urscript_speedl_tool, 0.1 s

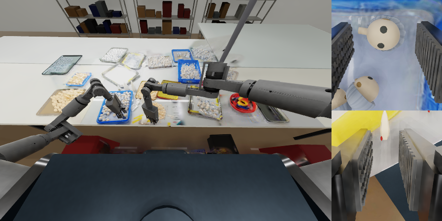R -92 654 317, 1 100 -1, 87 -1 -50, 17. L -325 643 373, 8 100 1, 11 0 -99, 44. Base. Head 0 57. Camera 675, 1 84 54, 100 -1 0

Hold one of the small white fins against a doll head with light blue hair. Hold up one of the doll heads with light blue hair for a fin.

speedl(in_tool([-0.005, -0.006, 0.004, 0.02, -0.01, -0.01]), a=5) # right
rq_move(199) # right
speedl(in_tool([0.006, -0.011, 0.006, 0.02, 0.02, -0.02]), a=5) # left
rq_move(117) # left
set_base([0.000, 0.000, 0.00])
set_head([0.00, 0.00])
